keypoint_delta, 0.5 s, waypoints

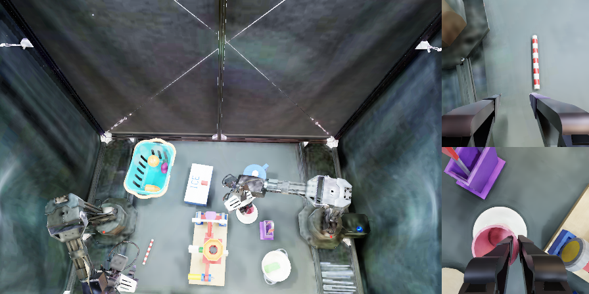R 123 1160 265, 12 95 -28, -87 -3 -50, 4. L -345 1177 47, 14 83 54, 96 1 -26, 33. Camera 1247, 2 90 44, 100 -2 0

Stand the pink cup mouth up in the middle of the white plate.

R501529499502497496510499500 L500499501496502500504502496
